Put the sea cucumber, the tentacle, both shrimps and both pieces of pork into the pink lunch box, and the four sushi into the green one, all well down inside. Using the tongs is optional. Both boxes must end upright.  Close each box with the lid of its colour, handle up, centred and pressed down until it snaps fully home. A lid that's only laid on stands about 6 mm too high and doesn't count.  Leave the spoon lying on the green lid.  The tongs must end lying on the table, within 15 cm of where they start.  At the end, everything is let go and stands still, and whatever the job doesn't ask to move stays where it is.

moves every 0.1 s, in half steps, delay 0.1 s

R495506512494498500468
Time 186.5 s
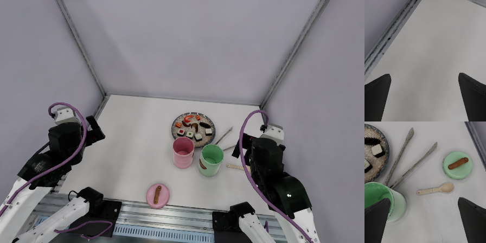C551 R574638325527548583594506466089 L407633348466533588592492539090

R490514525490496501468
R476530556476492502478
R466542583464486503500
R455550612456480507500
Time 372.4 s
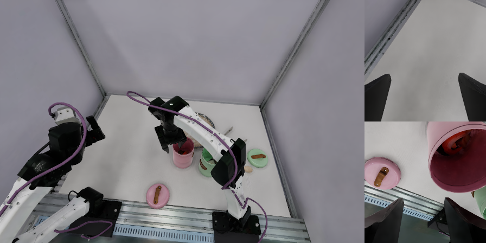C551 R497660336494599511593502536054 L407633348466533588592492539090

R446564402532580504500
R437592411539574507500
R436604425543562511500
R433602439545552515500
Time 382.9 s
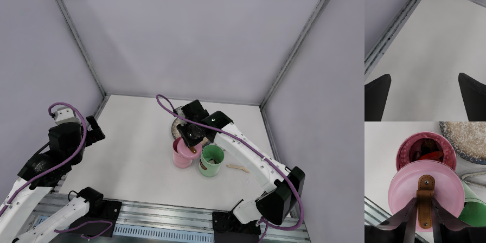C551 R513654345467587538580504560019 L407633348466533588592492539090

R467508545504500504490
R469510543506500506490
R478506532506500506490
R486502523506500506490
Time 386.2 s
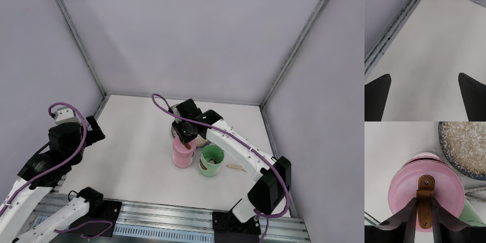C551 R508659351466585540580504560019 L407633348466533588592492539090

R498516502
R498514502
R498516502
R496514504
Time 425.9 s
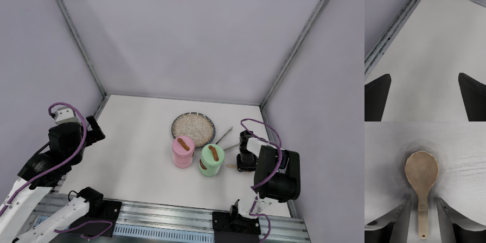C551 R582708331534594495478503403035 L407633348466533588592492539090

R500500500
R500498500
R498496502
R498494504
R498492504
R498490504
R498490504
R498488504
R498488504
R498488504502500500464
R498488504502500500464
R498488506502500500477
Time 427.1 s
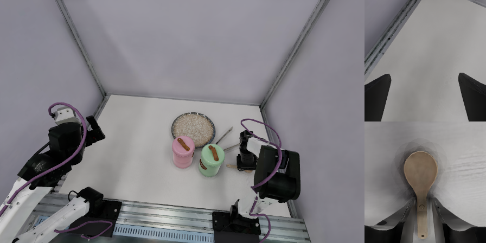C551 R582708331534594495478503402017 L407633348466533588592492539090

R498488506502500500489
R498488506502500500489
R498488506502500500489
R498488506
R498488506
R498488506
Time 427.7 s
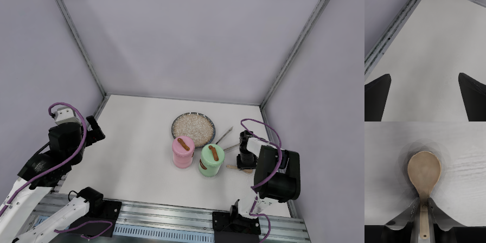C551 R582708331534594495478502402011 L407633348466533588592492539090

R499488508
R499490510
R499492508
R498496506
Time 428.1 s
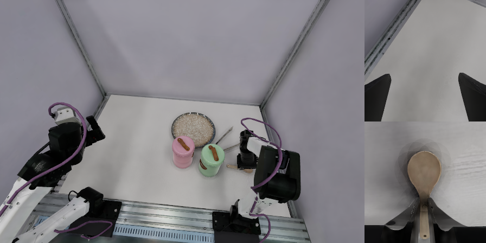C551 R582707331534594495478503402011 L407633348466533588592492539090

R498498504
hold
R498498504
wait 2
R500486504
R500472504
R500438506
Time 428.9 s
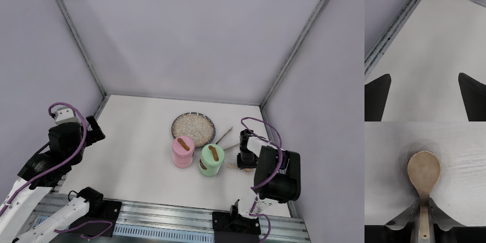C551 R582706332534594495478503402011 L407633348466533588592492539090

R502410506502500500490
R508386501500484496490
R515374493495466490490
R509384481487440491490
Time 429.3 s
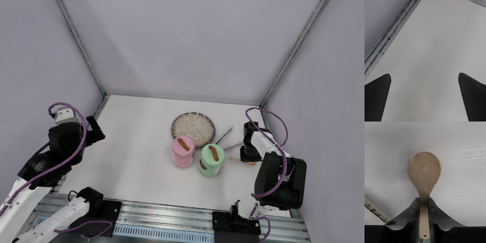C551 R583694336535594500479508403011 L407633348466533588592492539090

R500398478481420491490
R484416477479406494490
R473426482480398496490
R459432487482394499490
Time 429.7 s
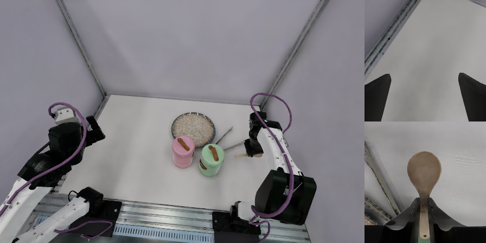C551 R585674334538592512514507401011 L407633348466533588592492539090

R449432494484392503490
R436438499488390505490
R426442502490390507490
R414448503495390508490
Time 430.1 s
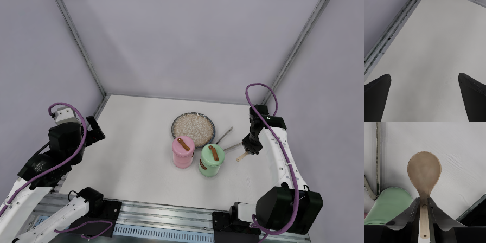C551 R582663333532592522554501416011 L407633348466533588592492539090

R406450505497392510490
R398464506499394510490
R392474506501394510490
R396496506499400508490
